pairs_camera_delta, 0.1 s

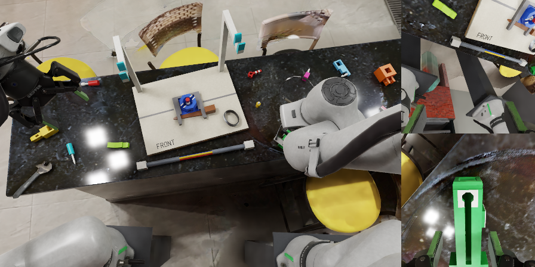R 312 -12 914, 8 22 97, -78 -59 20, 53. L -295 -48 650, 43 43 80, 73 -68 -3, 85. Camera 917, -1 -32 -95

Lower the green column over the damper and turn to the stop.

R: position x=+3 y=-2 z=+18 rotation rx=+0.3 ry=+0.4 rz=-1.3 grip=-1 | L: position x=+0 y=+0 z=+0 grip=+1
